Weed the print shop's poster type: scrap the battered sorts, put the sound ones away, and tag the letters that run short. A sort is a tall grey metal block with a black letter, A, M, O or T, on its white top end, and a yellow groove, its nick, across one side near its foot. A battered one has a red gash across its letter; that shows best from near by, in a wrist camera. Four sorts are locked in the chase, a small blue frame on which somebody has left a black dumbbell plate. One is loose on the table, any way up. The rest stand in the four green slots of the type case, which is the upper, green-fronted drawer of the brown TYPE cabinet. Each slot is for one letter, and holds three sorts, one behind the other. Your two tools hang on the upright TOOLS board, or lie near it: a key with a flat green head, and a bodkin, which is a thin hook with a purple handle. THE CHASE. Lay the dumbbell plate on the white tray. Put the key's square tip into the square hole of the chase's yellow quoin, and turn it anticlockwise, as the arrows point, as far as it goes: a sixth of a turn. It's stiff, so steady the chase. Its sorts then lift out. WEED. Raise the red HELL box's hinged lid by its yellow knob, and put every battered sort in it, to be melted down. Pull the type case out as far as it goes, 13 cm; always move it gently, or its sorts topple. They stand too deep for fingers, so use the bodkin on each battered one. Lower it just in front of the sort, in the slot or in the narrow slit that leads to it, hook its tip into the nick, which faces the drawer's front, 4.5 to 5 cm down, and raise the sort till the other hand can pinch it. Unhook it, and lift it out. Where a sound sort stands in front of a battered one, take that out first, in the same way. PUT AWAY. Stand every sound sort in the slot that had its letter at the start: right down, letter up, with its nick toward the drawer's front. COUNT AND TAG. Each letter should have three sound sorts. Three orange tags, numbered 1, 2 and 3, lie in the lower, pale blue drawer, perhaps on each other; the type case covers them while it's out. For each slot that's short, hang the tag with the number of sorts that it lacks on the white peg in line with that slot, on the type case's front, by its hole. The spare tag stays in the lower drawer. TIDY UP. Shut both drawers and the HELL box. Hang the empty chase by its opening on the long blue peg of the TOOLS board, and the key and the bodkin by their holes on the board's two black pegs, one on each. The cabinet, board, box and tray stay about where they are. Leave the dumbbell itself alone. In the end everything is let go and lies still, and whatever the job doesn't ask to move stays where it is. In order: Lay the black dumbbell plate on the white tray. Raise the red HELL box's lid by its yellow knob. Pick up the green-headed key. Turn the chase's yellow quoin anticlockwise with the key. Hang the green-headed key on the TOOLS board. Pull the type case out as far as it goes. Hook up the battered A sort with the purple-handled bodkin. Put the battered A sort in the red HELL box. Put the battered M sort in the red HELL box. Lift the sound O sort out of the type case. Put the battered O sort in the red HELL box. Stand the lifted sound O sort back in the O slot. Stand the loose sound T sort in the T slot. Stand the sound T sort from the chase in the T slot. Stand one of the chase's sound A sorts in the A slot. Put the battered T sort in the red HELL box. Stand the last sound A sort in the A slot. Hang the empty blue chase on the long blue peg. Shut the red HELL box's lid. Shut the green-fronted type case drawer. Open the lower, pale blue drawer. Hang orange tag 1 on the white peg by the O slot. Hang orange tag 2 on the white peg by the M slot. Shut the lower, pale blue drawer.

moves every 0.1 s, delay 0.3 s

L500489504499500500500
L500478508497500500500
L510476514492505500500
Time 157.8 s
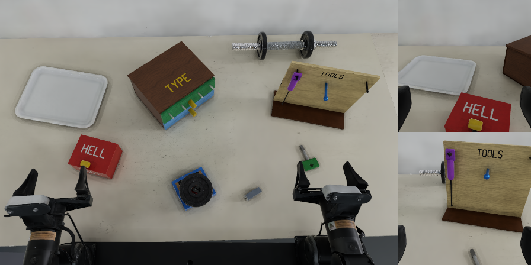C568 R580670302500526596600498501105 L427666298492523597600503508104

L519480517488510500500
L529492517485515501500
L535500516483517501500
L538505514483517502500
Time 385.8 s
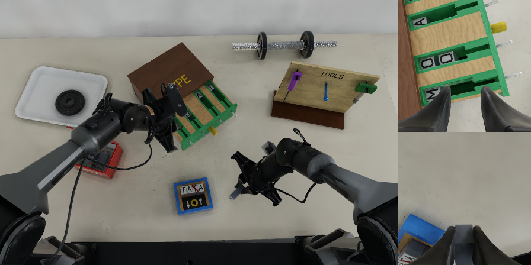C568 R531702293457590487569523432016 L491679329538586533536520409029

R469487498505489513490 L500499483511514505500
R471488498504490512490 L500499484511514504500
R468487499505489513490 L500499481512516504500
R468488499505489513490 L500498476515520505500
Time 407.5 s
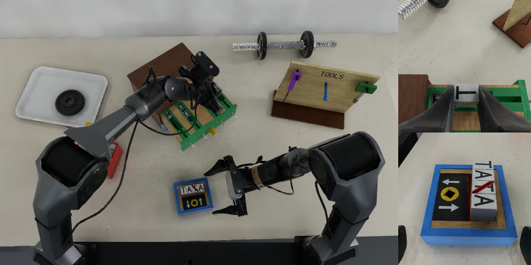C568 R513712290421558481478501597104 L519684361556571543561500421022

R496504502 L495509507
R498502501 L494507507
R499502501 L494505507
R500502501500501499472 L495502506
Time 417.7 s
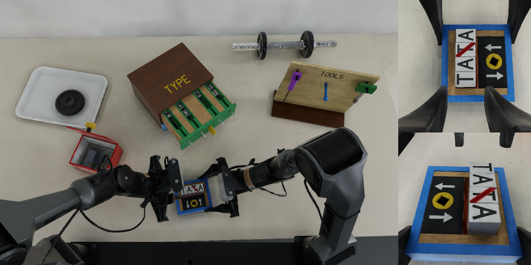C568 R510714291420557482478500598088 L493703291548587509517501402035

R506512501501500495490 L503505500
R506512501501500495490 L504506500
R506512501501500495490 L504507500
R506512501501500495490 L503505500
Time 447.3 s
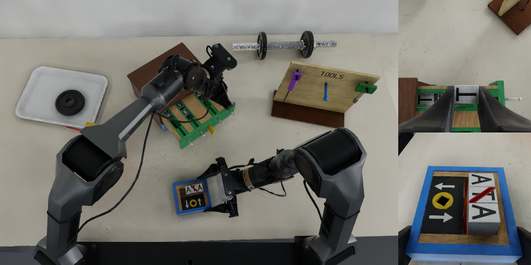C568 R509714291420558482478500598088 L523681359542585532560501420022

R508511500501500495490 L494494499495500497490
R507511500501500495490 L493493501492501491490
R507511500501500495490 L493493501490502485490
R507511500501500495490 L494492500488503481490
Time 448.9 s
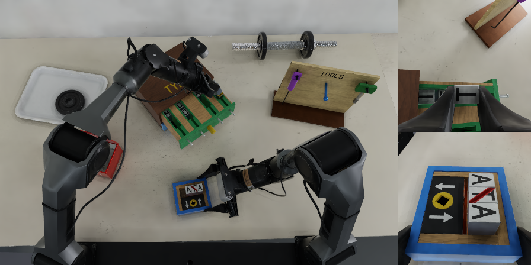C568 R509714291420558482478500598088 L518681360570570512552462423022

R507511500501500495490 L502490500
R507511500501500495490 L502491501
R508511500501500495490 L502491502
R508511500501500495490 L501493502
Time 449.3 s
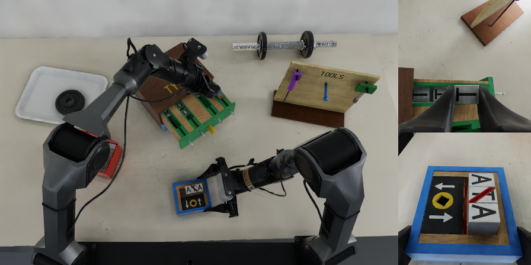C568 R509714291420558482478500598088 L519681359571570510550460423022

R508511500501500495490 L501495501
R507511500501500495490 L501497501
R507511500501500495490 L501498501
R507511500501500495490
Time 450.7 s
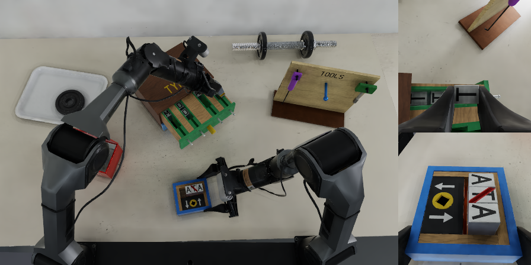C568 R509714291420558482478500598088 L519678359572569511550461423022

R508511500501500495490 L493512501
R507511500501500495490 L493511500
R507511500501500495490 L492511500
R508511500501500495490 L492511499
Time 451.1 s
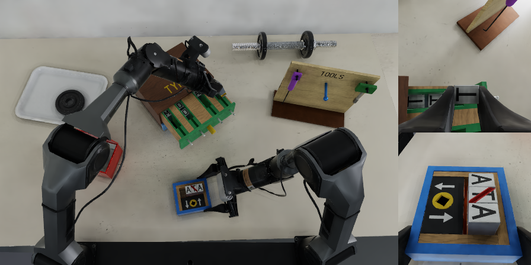C568 R509714291420558482478500598088 L520678359572569510549461422022

R508511500501500495490 L492511499
R507511500501500495490 L492509500
R507511500501500495490 L493507500
R508511500501500495490 L493507501
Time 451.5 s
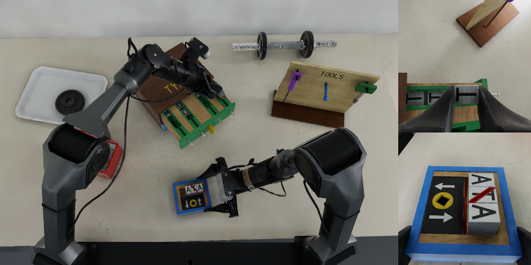C568 R509714291420558482478500598088 L519680358571570509548461421022

R508511500501500495490 L493507502
R507511500501500495490 L494508503
R507511500501500495490 L494509503
R507511500501500495490 L494508502
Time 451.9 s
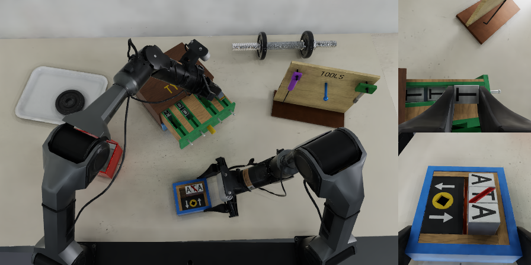C568 R509714291420558482478500598088 L519680358571570509548461421022

R508511500501500495490 L494508502
R508511500501500495490 L495508502
R507511500501500495490 L495508502
R507511500501500495490 L495508502
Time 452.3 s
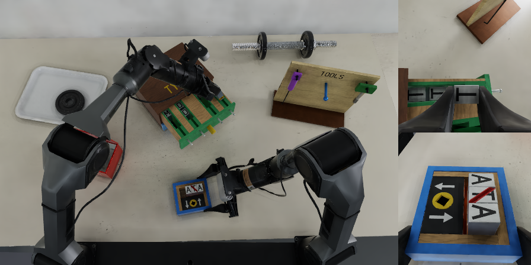C568 R509714291420558482478500598088 L519681358571570509548462421022

R507511500501500495490 L496507502
R508511500501500495490 L496507501
R508511500501500495490 L496507501
R507511500501500495490 L497506501
R507511500501500495490 L497505500
R508511500501500495490 L497504500
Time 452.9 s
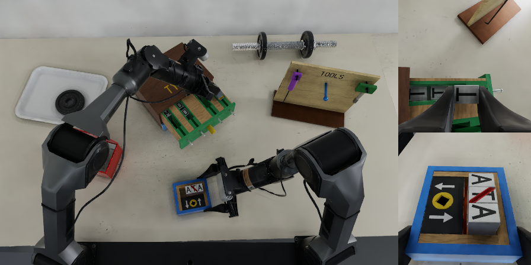C568 R509714291420558482478500598088 L518681358571570509548461422022

R508511501501500495490 L498504500
R507511500501500495490 L498503500
R507511500501500495490 L498503500
R507511500501500495490 L499502500
R508511500501500495490 L499502500
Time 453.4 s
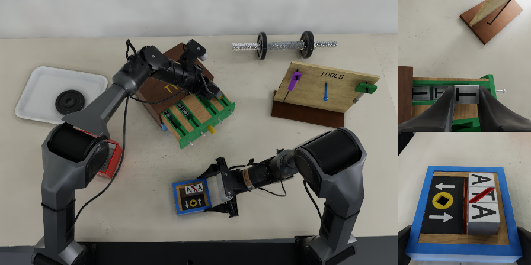C568 R509714291420558482478500598088 L518681359571570510549461422022

R508511500501500495490
R507511500501500496490
R507511500501500495490
R507511500501499495490
R507511500501500495490 L500502499499501501490
R507511500501500495490 L502502498498501503490
R507511500501500496490 L502502498497500504490
R508511500501500495490 L503502498496500504490
R507511500501500495490 L503502497496501505490
R507511500501500495490 L503501497496501505490
R507511500501500495490 L503501496497501503490
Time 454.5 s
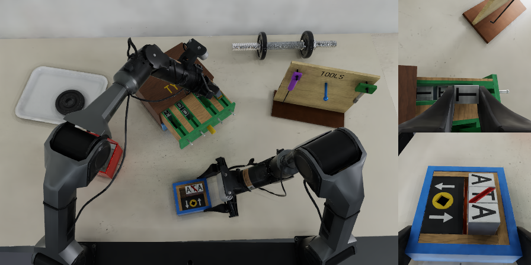C568 R509714291420558482478500598088 L518682360569572509551461423022

R507511500501500495490 L503500495
R507511500501500495490 L501500497
R508511500501500495490 L499501499499501501490
R508511500501500495490 L499501500
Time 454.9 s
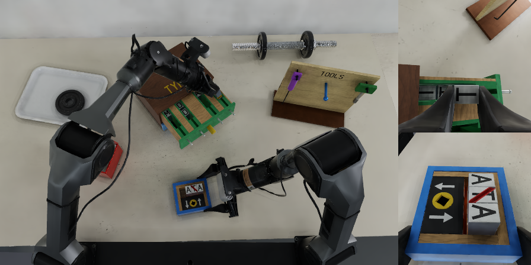C568 R509714291420558482478500598088 L518683360567574507552461424022

R507511500501500495490 L499501500499501502490
R507511500501500495490 L498502501
R508511500501500495490 L498502502
R508511500501500495490 L498501501
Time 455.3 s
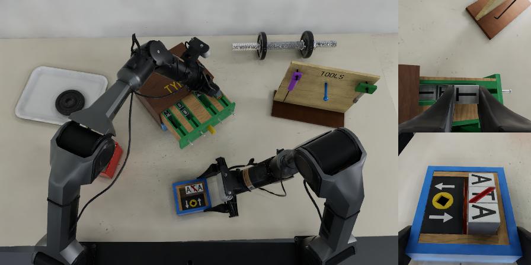C568 R509714291420558482478500598088 L518683360566574506552460424022

R507511500501500495490 L498501501
R507511500501500496490 L498501501
R507511500501500495490 L498501501
R507511500501500495490 L498501501
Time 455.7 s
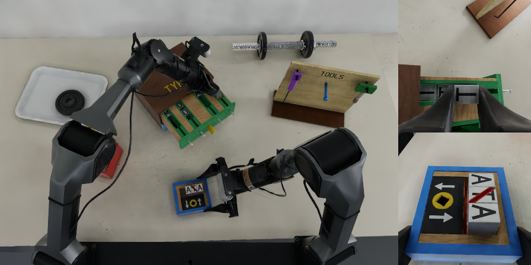C568 R509714291420558482478500598088 L518683360566575506552460425022

R507511500501500495490
R508511500501500495490
R508511500501500495490
R507511500501500495490
R507511500501500495490
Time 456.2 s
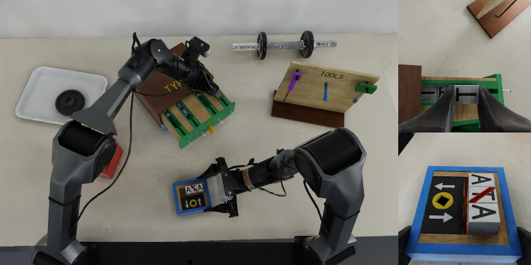C568 R509714291420558482478500598088 L518683361566575506552460425022

R507511500501500496490
R508511500501500495490
R507511500501500495490
R507511500501500495490 L501501498501500502490
R507511500501500495490 L503501497503500504490
R508511500501500495490 L504502496504500506490
R508511500501500495490 L504502496505500507490
R507511500501500495490 L504503496505499507490
R507511500501500495490 L504503496505499507490
R507511500501500495490 L504503496506499507490
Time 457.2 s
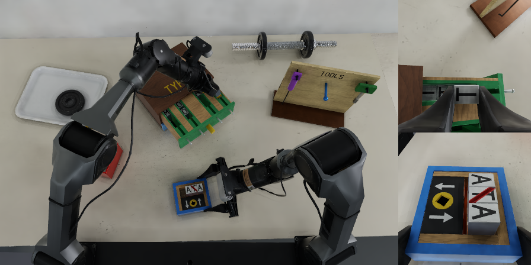C568 R509714291420558482478500598088 L518683361562578509554466423022

R508511500501500495490 L504503496506499507490
R508511500501500495490 L504502496506499506490
R507511500501500495490 L504502495505499506490
R507511500501500495490 L504502495505499506490
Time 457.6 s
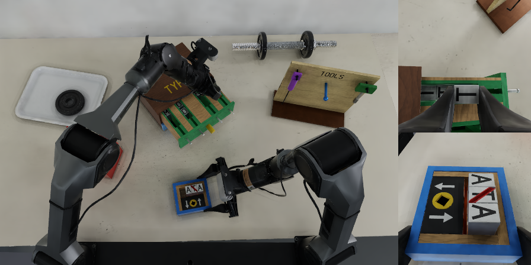C568 R509714291420558482478500598088 L518684360555582514557475421022

R507511500501500495490 L504500495505499506490
R508511500501500495490 L504499495505499505490
R508511500501500495490 L504497495505499505490
R507511500501500495490 L504497495505499505490
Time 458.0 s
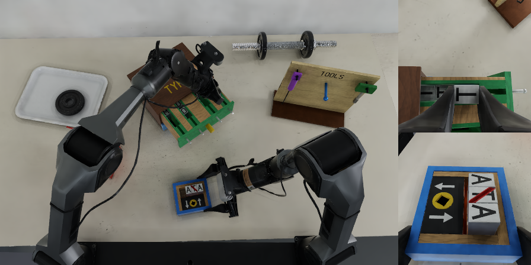C568 R509714291420558482478500598088 L519686360548586519559485420022

R507511500501500495490 L505496494505499505490
R507511500501500495490 L505496494505499505490
R508511500501500495490 L505496494505499504490
R508511500501500495490 L504495494503499502490
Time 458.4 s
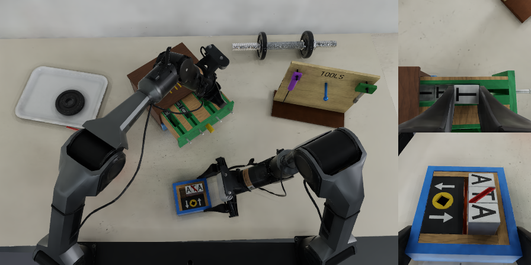C568 R509714291420558482478500598088 L519687360541588524560495420022

R508511500501500495490 L504494494
R507511500501500495490 L504493495
R507511500501500495490 L504493495
R507511500501500495490 L504493495
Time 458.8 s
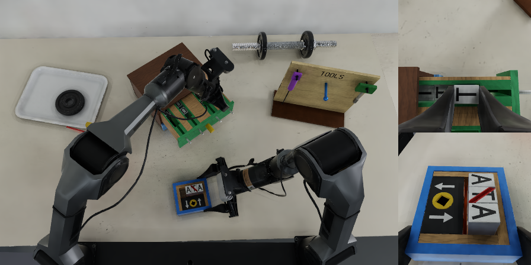C568 R509714291420558482478500598088 L519688360536589528560501420022

R508511500501500496490 L504493495
R508511500501500495490 L504494495
R507511500501500495490 L503494495
R507511500501499495490 L503494496
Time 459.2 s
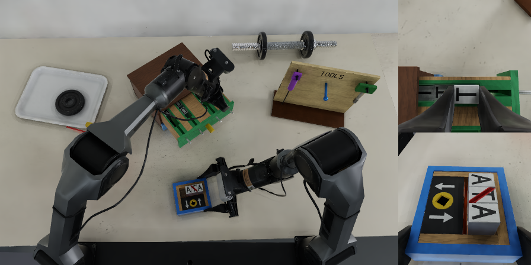C568 R509714291420558482478500598088 L519688360536589529561501420022

R507511500501500495490 L503495497
R507511500501500495490 L503496498
R507511500501500495490 L502497499
R507511500501500496490 L502498499
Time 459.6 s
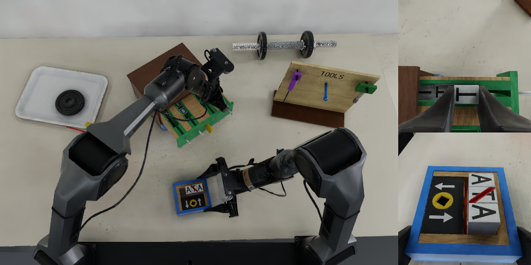C568 R509714291420558482478500598088 L519688359536589529561501420022

R508511500501500496490 L502498499
R507511500501500495490 L501498500
R507511500501499495490 L501499500
R507511500501499495490
R507511500501500495490
R507511500501500496490 L502500499502500501490
R507511500501500495490 L502501497504501502490
R507511500501499495490 L503502496505501503490
R507511500501499495490 L504503495506501503490
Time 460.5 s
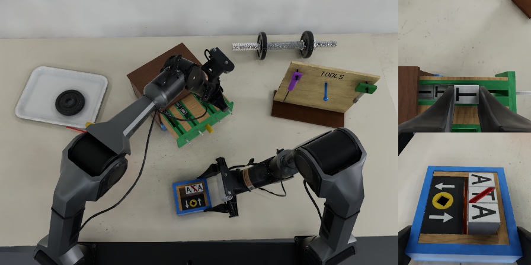C568 R509714291420558482478500598088 L519687359536589529561501421022

R507511500501500496490 L506503493504500502490
R507511500501500495490 L507503491
R507511500501499495490 L508503490
R507511500501500496490 L508503490
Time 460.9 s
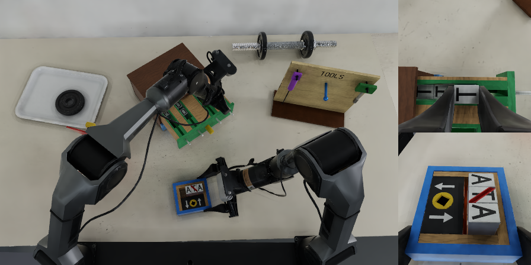C568 R509714291420558482478500598088 L520687358534588533560507421022

R507511500501500495490 L506503493
R507511499501499495490 L506503493
R507511500501499495490 L506503493
R507511500501500495490 L505503494
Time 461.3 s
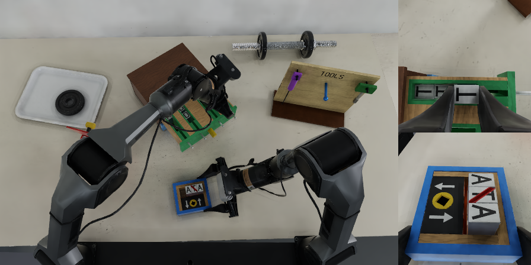C568 R509714291420558482478500598088 L522687355533588533561507421022

R507511500501500495490 L503503497499501499490
R507511500501500495490 L501504500497500498490
R508511500501500495490 L499504502496501497490
R508511500501500495490 L500504501494501496490
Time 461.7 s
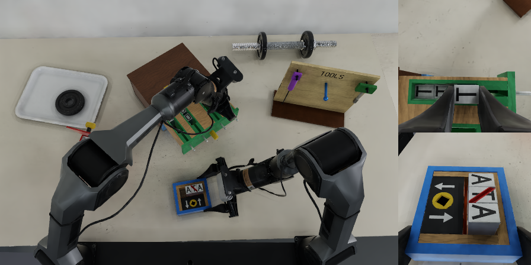C568 R509714291420558482478500598088 L523687354533588533561507421022

R507511500501500495490 L501505501496501497490
R507511500501500495490 L501506501497500499490
R507511500501500495490 L501506501
R508511500501500495490 L501507501
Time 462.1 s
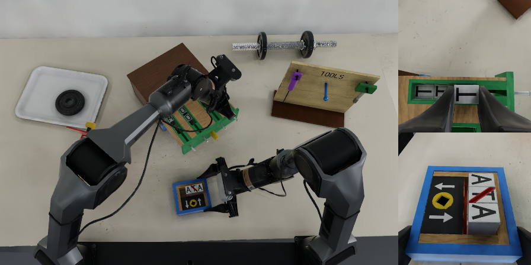C568 R509714291420558482478500598088 L523686354537588529560501420022

R508511500501500495490 L501506501
R508511500501500495490 L501506501
R507511500501500495490 L501506500
R507511500501500495490 L501505500
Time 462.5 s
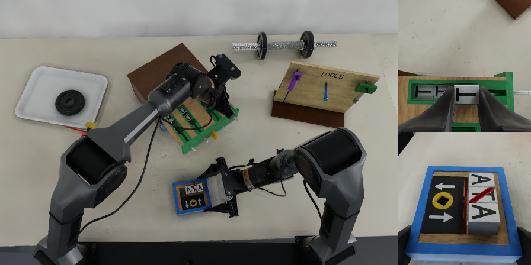C568 R509714291420558482478500598088 L523686354537588529561501420022

R507511500501500495490 L500504501
R508511500501500495490 L500504501
R508511500501500495490 L500502501
R507511500501500495490
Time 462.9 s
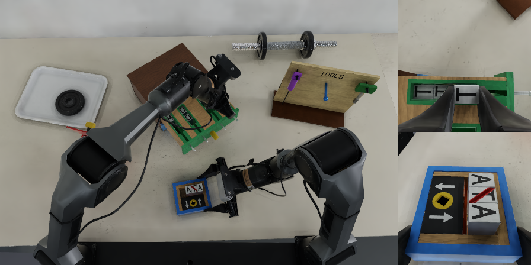C568 R509714291420558482478500598088 L523687354537589528561500421022

R507511500501500495490
R507511500501500495490
R508511500501500495490 L500500501501501500490
R508511500501500495490 L500501502
R508511500501500495490 L500501502
R507511500501500495490
R507511500501500495490 L500500501501500499514
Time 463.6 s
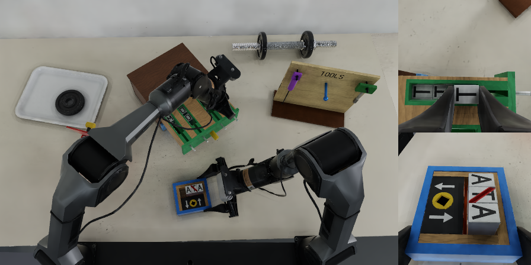C568 R509714291420558482478500598088 L523687354537589528561500420022

R507511500501500495490 L500500501501500499509
R508511500501500495490
R508511500501500495490 L502495504
R507511500501500495490 L502494504
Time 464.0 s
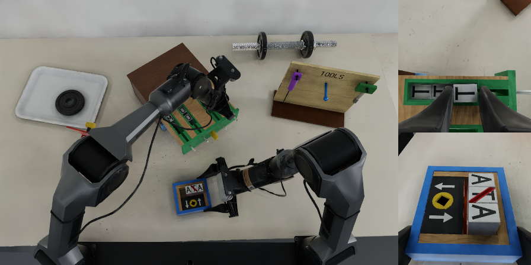C568 R509714291420558482478500598088 L522689353536590526560500420031

R507511500501500495490 L502495504
R508511500501500495490 L502495503
R508511500501500495490 L502496502
R507511500501500495490 L501497501
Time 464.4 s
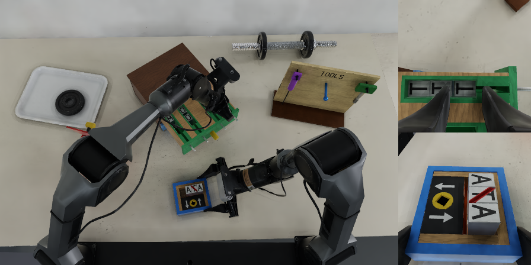C568 R509714291420558482478500598088 L523689353536589527560500420031

R507511500501500496490 L501497501
R507511500501500495490 L496488498
R507511500501500495490 L491480495
R507511500501500495490 L485478483499502501500
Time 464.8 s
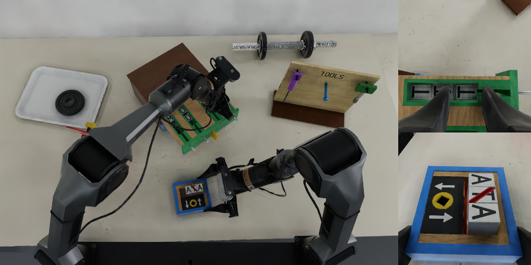C568 R509714291420558482478500598088 L523689354537589528560500420031

R508511500501500495490 L479481472497505502500
R508511500501500496490 L478492462496508502500
R507511500501500495490 L479500458496509502500
R507511500501499495490 L481505458496510501500
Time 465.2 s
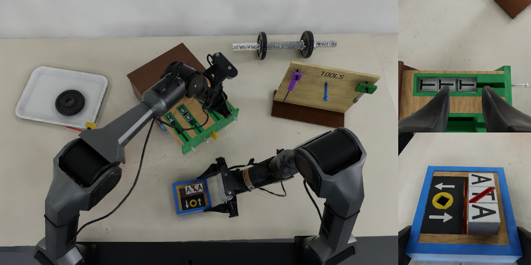C568 R509714291420558482478500598088 L519681349538588527558500419031

R507511500501499495490 L483505460498510500500
R507511500501500495490 L484504460499510499500
R507511500501500495490 L485503460499510499500
R507511500501500495490 L484503459499509499500
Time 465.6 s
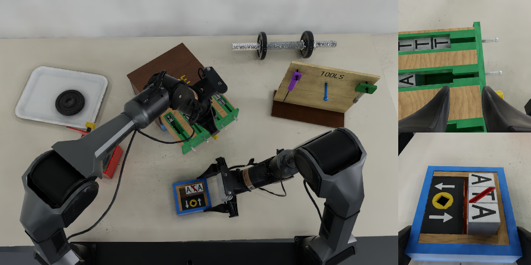C568 R509714291420558482478500598088 L512682334540590519549497413031

R508511500501500495490 L483503459500509499500
R508511500501500495490 L484503459500509499500
R507511500501500495490 L485505459501510498500
R507511500501500495490 L485506459501510498500
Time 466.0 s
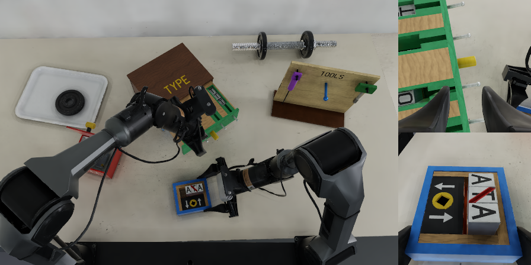C568 R509714291420558482478500598088 L506682321542589515540496409031

R507511500501500495490 L485508460501509498500
R508511500501500495490 L486514462501509498500
R508511500501500495490 L487521465502508497500
R507511500501500495490 L488524468502508498500
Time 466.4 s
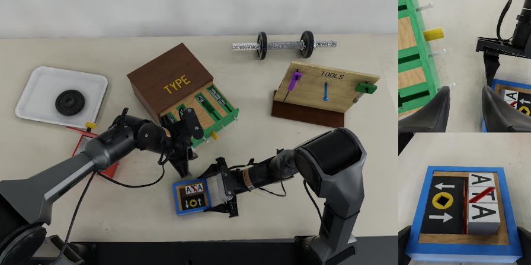C568 R509714291420558482478500598088 L500684308546588512531497405031

R507511500501500495490 L492517478501505499500
R508511500501500495490 L495515483501504500507
R508511500501500495490 L496515486501504500507
R507511500501500495490 L496517486502504501500
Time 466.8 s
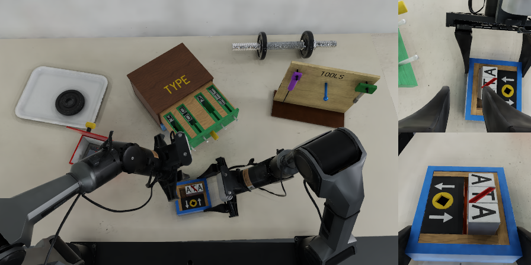C568 R509714291420558482478500598088 L497690299549587510524498403032

R507511500501500495490 L496515487501504501500
R507511500501500495490 L497513488501503501500
R508511500501500495490 L498509491
R508511500501500495490 L499508491
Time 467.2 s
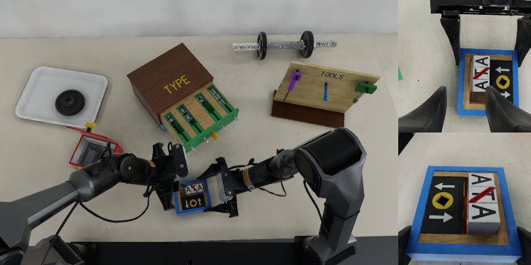C568 R509714291420558482478500598088 L495694296549587511522500402037

R508511500501500495490 L498508491500503501500
R507511500501500495490 L498509491500503501500
R507511500501500496490 L498510490500503502500
R507511500501500495490 L498509491
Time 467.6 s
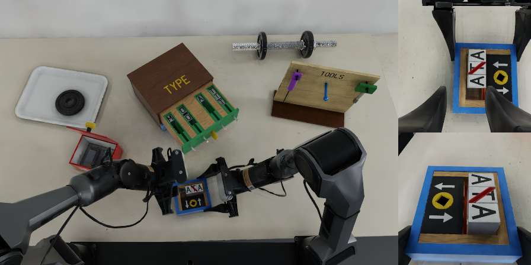C568 R509714291420558482478500598088 L495696294549587512520502402037

R507511500501500495490 L498507493
R507511500501500495490 L499505494
R508511500501500495490 L500504494
R508511500501500495490 L500504494
